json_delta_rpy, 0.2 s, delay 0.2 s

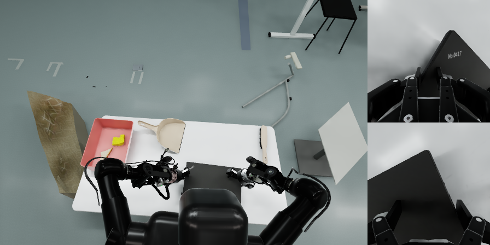R 332 -233 50, 9 17 -98, -47 -86 -19, 84. L 333 43 58, 27 -43 -86, 44 -74 51, 29. Camera -16 47 1278, 49 2 -87, 7 -100 2

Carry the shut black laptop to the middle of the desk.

{"right": {"position": {"x": 2.3, "y": 19.7, "z": -0.2}, "rotation": {"roll": -0.2, "pitch": 0.0, "yaw": 0.5}, "grip": 0.91}, "left": {"position": {"x": 0.6, "y": 19.7, "z": 0.0}, "rotation": {"roll": -0.1, "pitch": 0.1, "yaw": 0.7}, "grip": 0.29}}
